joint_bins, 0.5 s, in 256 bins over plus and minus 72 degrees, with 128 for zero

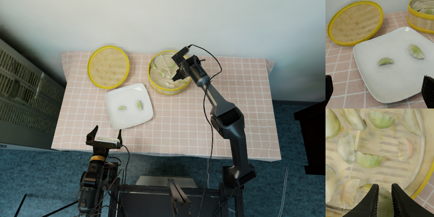R joints 30 133 -124 -9 65 -8, 494 -50 112, 36 5 -93, 60 -77 19, 14. L joints -4 -1 0 2 26 5, 172 290 138, 92 -2 -38, -8 -99 -15, 99. Camera 26 34 917, 32 1 -95, 4 -100 0

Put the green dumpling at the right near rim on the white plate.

130 127 130 129 126 130 23 128 128 128 128 128 128 255
